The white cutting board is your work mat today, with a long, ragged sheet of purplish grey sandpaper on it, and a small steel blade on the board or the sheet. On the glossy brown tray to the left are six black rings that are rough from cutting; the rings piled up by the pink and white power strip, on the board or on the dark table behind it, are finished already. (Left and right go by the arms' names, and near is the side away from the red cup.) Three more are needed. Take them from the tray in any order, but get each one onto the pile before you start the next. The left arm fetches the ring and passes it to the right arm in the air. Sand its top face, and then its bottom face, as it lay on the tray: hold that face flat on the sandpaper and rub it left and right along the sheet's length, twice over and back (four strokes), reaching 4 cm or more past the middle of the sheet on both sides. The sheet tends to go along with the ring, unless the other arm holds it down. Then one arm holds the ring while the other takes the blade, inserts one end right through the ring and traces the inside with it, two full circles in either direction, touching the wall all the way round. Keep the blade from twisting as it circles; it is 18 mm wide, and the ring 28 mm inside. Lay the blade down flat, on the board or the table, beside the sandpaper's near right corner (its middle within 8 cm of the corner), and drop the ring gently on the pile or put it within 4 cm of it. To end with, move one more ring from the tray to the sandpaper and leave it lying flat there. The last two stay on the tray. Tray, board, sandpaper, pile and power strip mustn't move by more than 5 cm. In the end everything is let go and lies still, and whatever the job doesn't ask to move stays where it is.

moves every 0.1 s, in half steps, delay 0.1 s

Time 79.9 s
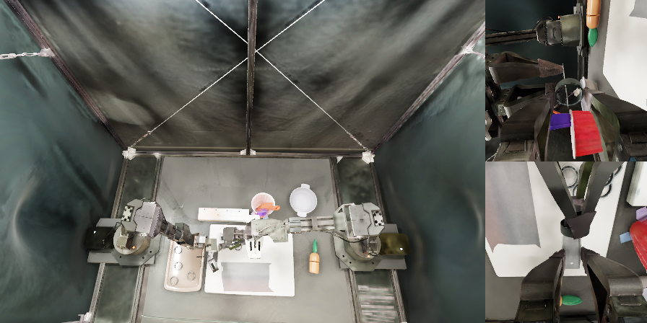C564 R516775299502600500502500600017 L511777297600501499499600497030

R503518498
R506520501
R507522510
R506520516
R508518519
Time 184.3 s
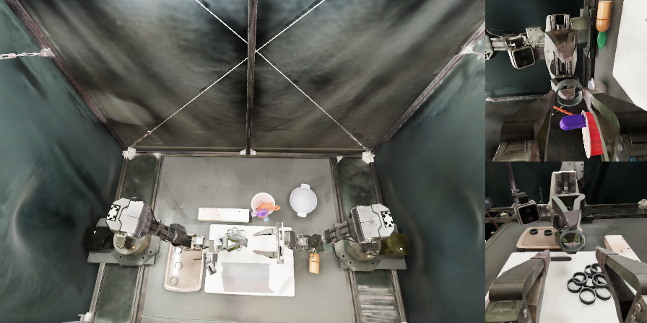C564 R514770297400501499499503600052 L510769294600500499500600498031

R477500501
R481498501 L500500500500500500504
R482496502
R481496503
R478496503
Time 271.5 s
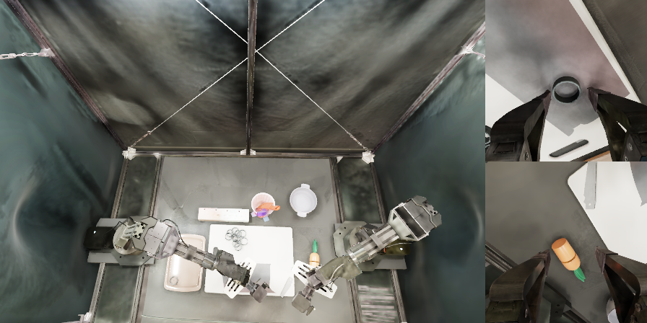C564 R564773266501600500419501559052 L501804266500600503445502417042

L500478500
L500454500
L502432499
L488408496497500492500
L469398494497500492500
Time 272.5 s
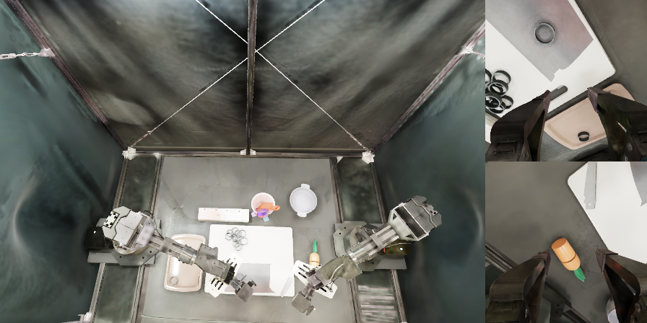C564 R564773266501600500419501559052 L487780267499600503445502417042

L485480496
L495488496
L497492495
L498490494
L498492494
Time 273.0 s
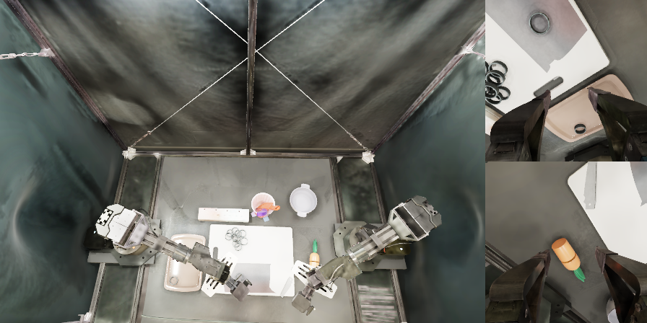C564 R564773266501600500419501559052 L484777267499600503445502417042

L499492496
L501496497
hold
hold
hold
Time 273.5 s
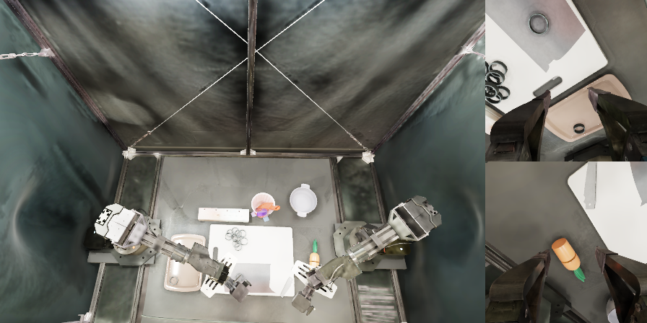C564 R564773266501600500419501559052 L484777267500600503445502417042

hold
hold
hold
hold
hold
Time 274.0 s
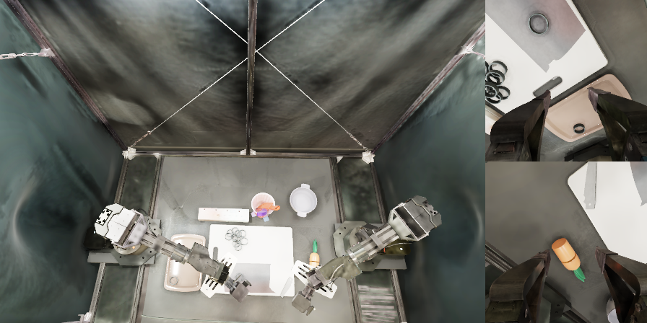C564 R564773266501600500419501559052 L484777267500600503445502417042

hold
hold
hold
hold
hold
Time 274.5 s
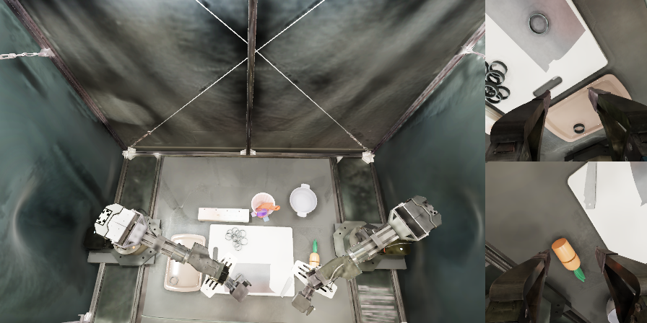C564 R564773266501600500419501559052 L484777267500600503445502417042

done
